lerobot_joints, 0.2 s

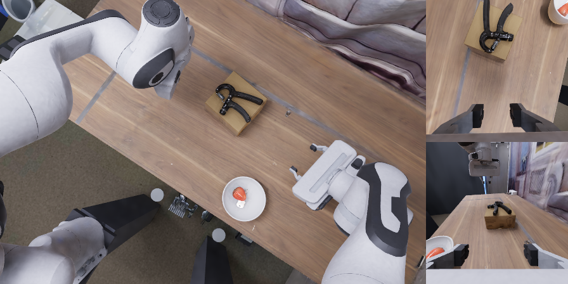R joints 4 27 -14 -117 76 112 -95, 586 -205 171, 17 83 -54, 98 -20 0, 77. L joints 24 21 -27 -114 12 132 112, 605 238 211, -1 0 -100, -97 -23 0, 35. Camera 395 -4 961, 12 6 -99, 53 -85 1
{"right_j1.pos": 4.0, "right_j2.pos": 26.9, "right_j3.pos": -14.4, "right_j4.pos": -117.2, "right_j5.pos": 75.9, "right_j6.pos": 111.9, "right_j7.pos": -94.7, "right_grip.pos": 99, "left_j1.pos": 24.1, "left_j2.pos": 21.1, "left_j3.pos": -26.5, "left_j4.pos": -113.7, "left_j5.pos": 12.4, "left_j6.pos": 132.0, "left_j7.pos": 112.5, "left_grip.pos": 45}

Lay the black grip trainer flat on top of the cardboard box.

{"right_j1.pos": 4.0, "right_j2.pos": 26.9, "right_j3.pos": -14.4, "right_j4.pos": -117.2, "right_j5.pos": 75.9, "right_j6.pos": 111.9, "right_j7.pos": -94.7, "right_grip.pos": 100, "left_j1.pos": 24.3, "left_j2.pos": 20.8, "left_j3.pos": -26.7, "left_j4.pos": -114.2, "left_j5.pos": 12.1, "left_j6.pos": 132.2, "left_j7.pos": 112.6, "left_grip.pos": 44}
